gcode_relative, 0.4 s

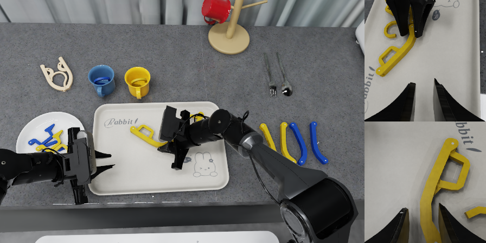R 308 -18 30, 13 65 -75, 98 -19 0, 28. L 230 121 112, 31 -67 -67, -94 -14 -30, 19. Camera 12 -16 745, 45 -7 -89, -5 -100 6

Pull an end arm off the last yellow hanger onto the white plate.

T1 G91 G1 X0.6 Y6.6 Z-7.3 A-0.4 B1.0 C1.0 S28.2
T2 G91 G1 X0.0 Y0.0 Z0.0 A0.0 B0.0 C0.0 S20.8
